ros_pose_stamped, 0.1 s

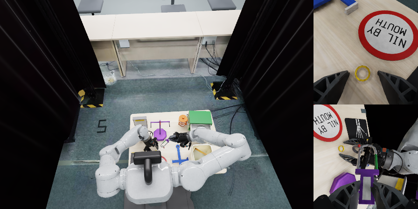R 333 -157 200, 16 81 -57, 24 53 81, 21. L 303 -31 13, -41 -41 -82, -71 70 1, 46. Camera -155 -43 1414, 56 -1 -83, -5 -100 -2
right_pose: {position: {x: 0.3334, y: -0.1567, z: 0.2003}, orientation: {x: 0.142, y: 0.874, z: 0.464, w: 0.014}}
right_gripper: {position: 0.0215}
left_pose: {position: {x: 0.3027, y: -0.0306, z: 0.0128}, orientation: {x: 0.370, y: -0.879, z: 0.114, w: 0.279}}
left_gripper: {position: 0.0461}

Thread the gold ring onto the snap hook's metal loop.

right_pose: {position: {x: 0.3334, y: -0.1566, z: 0.2003}, orientation: {x: 0.142, y: 0.875, z: 0.463, w: 0.014}}
right_gripper: {position: 0.0000}
left_gripper: {position: 0.0427}
